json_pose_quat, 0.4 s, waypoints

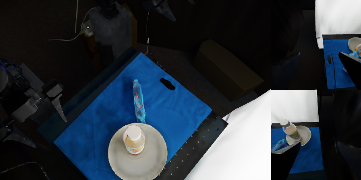R 354 -261 272, 75 -3 -66, -4 -100 0, 86. L 357 251 285, 79 -1 -62, -1 -100 0, 86. Camera 597 -209 817, -27 29 -92, 73 69 0
{"right": {"position": [0.354, -0.261, 0.272], "rotation": [0.008, 0.912, -0.018, 0.410], "gripper": 0.086}, "left": {"position": [0.357, 0.251, 0.285], "rotation": [0.001, 0.900, -0.007, 0.436], "gripper": 0.086}}

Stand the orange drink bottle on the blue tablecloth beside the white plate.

{"right": {"position": [0.366, -0.250, 0.262], "rotation": [0.001, 0.907, -0.004, 0.421]}}
